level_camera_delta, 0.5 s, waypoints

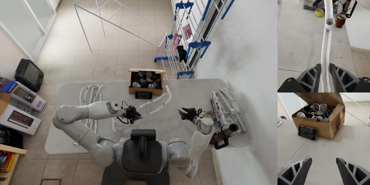R 377 1131 482, -51 49 71, 85 17 50, 45. L 34 1095 406, 80 61 -1, 12 -18 -98, 15. Camera 1333, 2 87 50, 100 -2 0

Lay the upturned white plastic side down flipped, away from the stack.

R371448516500469538499 L467407525490489443485
